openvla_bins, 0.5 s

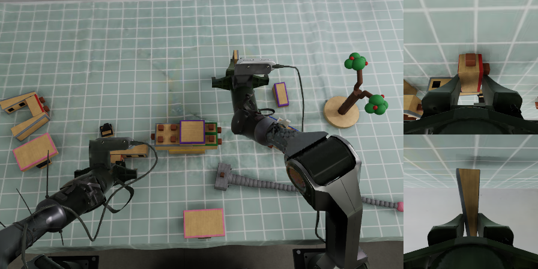R 94 -191 905, -5 -76 65, -100 5 -2, 19. L -222 83 857, -1 -12 99, -100 2 -1, 31. Camera 856, 0 -38 -93

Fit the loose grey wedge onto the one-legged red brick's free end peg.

157 134 130 134 156 174 0 128 128 128 128 128 128 0
